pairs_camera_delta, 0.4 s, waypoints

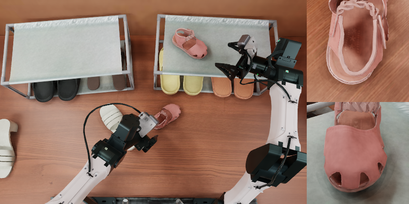R 251 -163 780, -76 -39 51, 57 -79 24, 92. L -24 99 857, 49 -21 85, 67 71 -21, 91. Camera 969, 0 -28 -96

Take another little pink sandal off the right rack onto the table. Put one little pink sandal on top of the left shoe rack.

R: position x=-29 y=-17 z=+18 rotation rx=+0.5 ry=+0.1 rz=+0.5 grip=+1 | L: position x=+16 y=-10 z=+39 rotation rx=+0.4 ry=+0.7 rz=+2.4 grip=+1
